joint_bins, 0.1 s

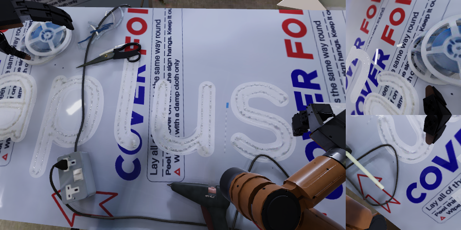R joints 99 -96 52 105 -88 -120 -123, 329 -551 75, -1 -1 -100, -1 100 -1, 150, tips -94 -46 167, -184 -207 115, -161 -231 111, -37 -91 43, -19 -109 35. L joints -108 -71 -134 80 -72 -84 -101, 589 365 62, -16 18 -97, 93 -30 -21, 151, tips -94 46 167, -183 207 115, -160 232 110, -37 91 42, -19 109 34. Camera 227 -194 558, 24 9 -97, 8 -99 -7

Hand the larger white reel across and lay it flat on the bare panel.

128 128 128 128 128 128 128 255 128 128 128 128 128 128 128 128 128 128 128 128 128 128 128 128 129 128 119 127 131 136 255 128 128 128 128 128 128 128 128 128 128 128 128 128 128 128
